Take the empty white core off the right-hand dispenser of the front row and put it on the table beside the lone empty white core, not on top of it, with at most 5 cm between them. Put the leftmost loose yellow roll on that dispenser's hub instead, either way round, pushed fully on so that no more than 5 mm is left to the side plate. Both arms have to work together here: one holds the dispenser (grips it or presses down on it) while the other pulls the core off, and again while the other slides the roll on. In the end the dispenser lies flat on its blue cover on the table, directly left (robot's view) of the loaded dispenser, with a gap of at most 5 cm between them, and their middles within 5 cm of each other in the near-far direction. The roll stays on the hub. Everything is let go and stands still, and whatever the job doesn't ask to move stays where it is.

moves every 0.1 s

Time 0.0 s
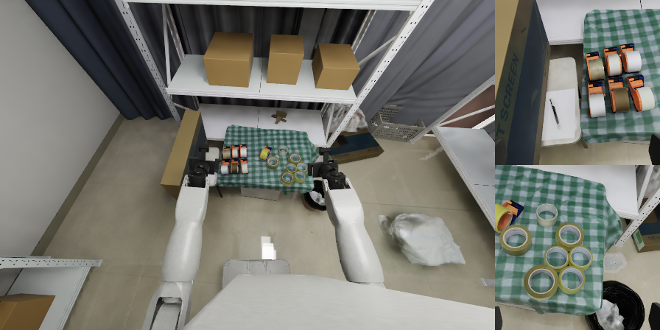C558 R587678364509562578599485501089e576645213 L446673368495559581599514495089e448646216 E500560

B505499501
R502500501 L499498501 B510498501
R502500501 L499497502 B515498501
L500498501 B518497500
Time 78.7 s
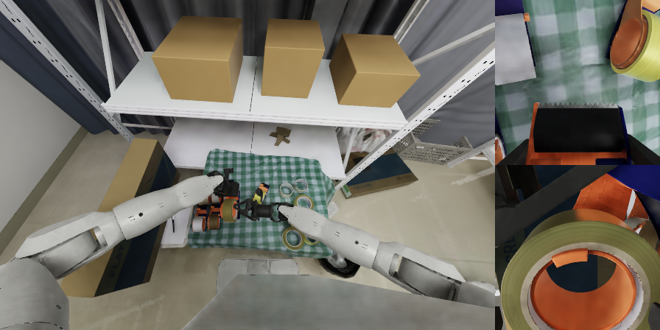C559 R484694304404524513524597495088e615636237 L479704328526596513596475489056e389613253 E500560

R494505499
R496504499
R499502499
R501502499
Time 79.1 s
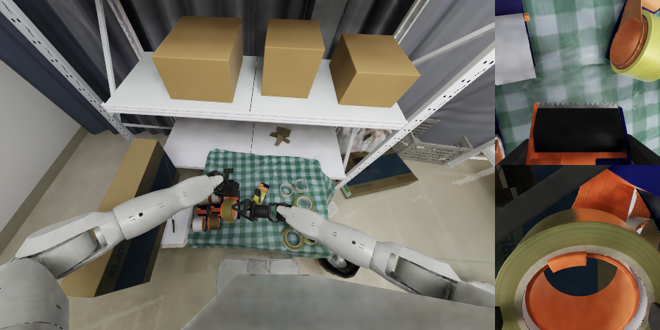C559 R483695304404524513524597495088e613637237 L479704328526596513596475489056e389613253 E500560

R502502499
R502502499
R501502500
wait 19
R497500499
R494501498
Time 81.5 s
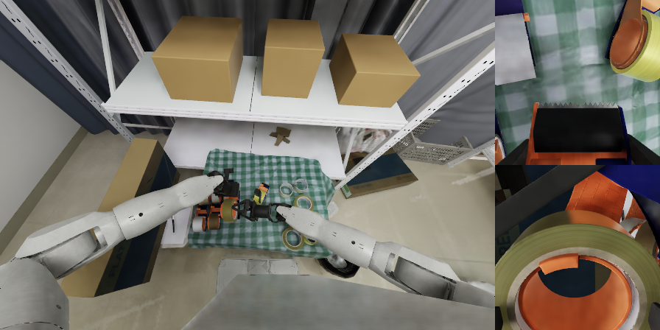C559 R482696304404525513525597495088e613637237 L479704328526596513596475489056e389613253 E500560

R491501499
R490500499
R492500500 L501498500
R493500501 L501498500
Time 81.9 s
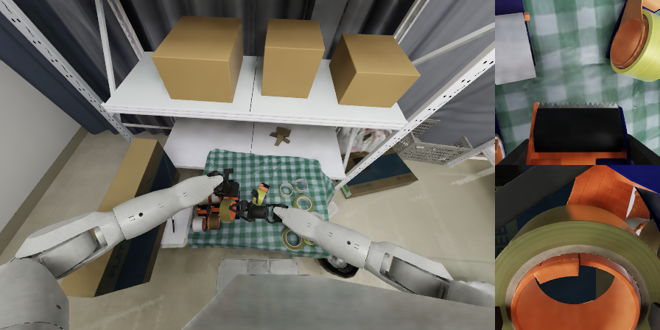C559 R479697304404525513524597495089e610638237 L479704328526596513596476489056e389613253 E500560

R494500502 L500498500
R493500502 L501497500
R495499501 L503497500
R497499500 L505497499
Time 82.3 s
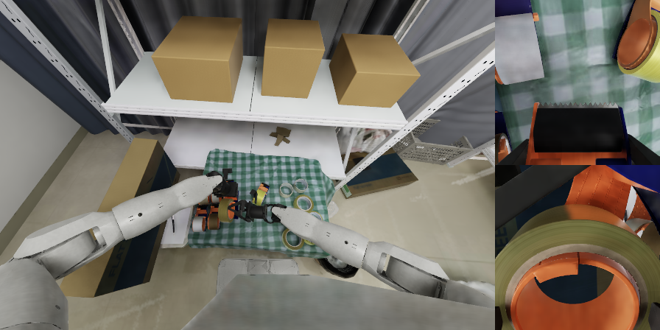C559 R478697304404524513524597494089e609638237 L477705328524596514597477489056e389613253 E500560

L506497499
L505497499
L505496499
L505497500
L505497499
L504497499
R513495498 L505497499
R527491496 L505497500
R527491497 L504497500
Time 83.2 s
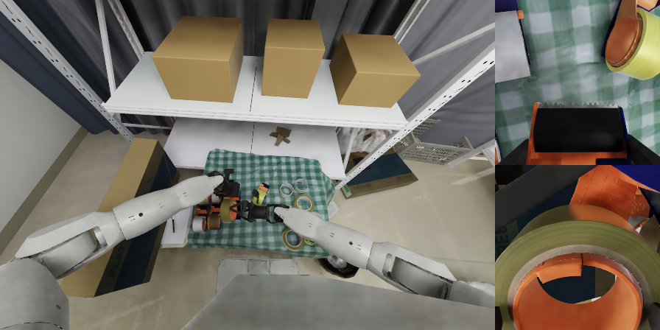C559 R482696303404526512525597495089e613637237 L481704327528595513596473489056e389613253 E500560

R533493497500500498500 L495500502
R536492497 L488501503500499503490
R529488498 L490501503500499503490e496491506
R535492501501502496500e524487486 L499504512499502505490e508495517
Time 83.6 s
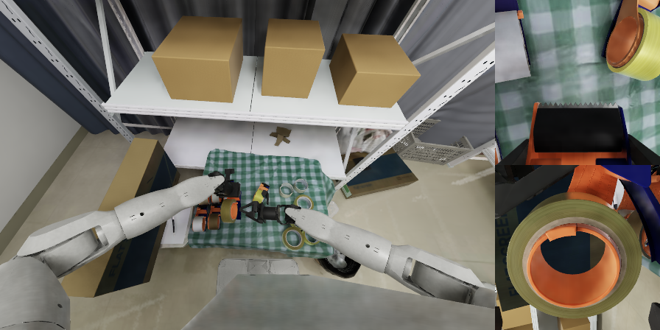C559 R493694302405528513528596496089e622632234 L480705327526596512596476489056e391613255 E500560

R538493500502502494500e527485483 L509504525499504506490
R535491494502502495500 L517503530499505505490
R538496494502502492500 L525502527499506504490
R540496497502503490500 L524505523498506505490e530497535
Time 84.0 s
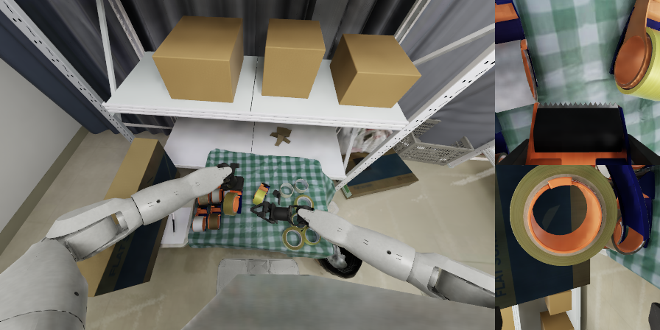C559 R506693301409537517537593497089e632627229 L484708337519598509597483484056e399615264 E500560

R541493498503503490500 L521507524498506506490e530493537
R543492501504504490500 L519504528499506506490
R543493500504504489500 L519501532499505506490
R543494497503503489500 L520502530499505506490
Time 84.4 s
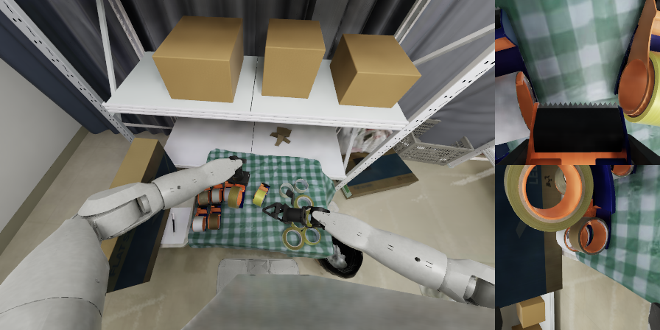C559 R521692300416549523550586499089e642618225 L489712346511599505597491478056e411614276 E500560

R542493498503503490500e524476484 L520507523498506505490e535487534
R542492499504504490500e522476483 L519510519499505505490e533485532
R541494497503504490500 L515508522499505505490
R540495493502503489500 L512508524500503504490
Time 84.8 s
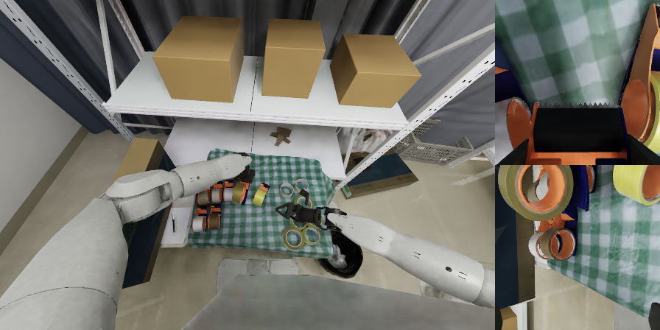C559 R537690300425559530562578500089e650610220 L495717353504600502596496472056e424612285 E500560

R541494496503503489500 L511511517500503502490
R541492498504503490500 L508518508499503503490
R527494499502502494500 L505528501499502503490
R512496500 L504534500
